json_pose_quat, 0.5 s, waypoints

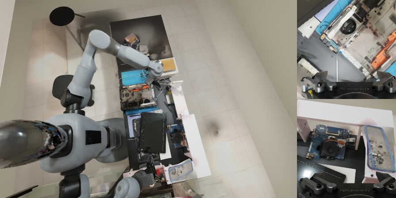R 428 -217 305, 58 9 -81, 16 -99 1, 102. L 486 355 170, 0 -1 -100, -68 73 -1, 102. Camera 383 -48 1165, 4 29 -96, 99 -16 0
{"right": {"position": [0.428, -0.217, 0.305], "rotation": [0.021, -0.949, -0.079, -0.305], "gripper": 0.102}, "left": {"position": [0.486, 0.355, 0.170], "rotation": [0.000, -0.367, 0.930, -0.003], "gripper": 0.102}}

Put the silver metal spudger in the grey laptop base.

{"left": {"position": [0.498, 0.358, 0.150], "rotation": [0.001, -0.367, 0.930, 0.000], "gripper": 0.061}}
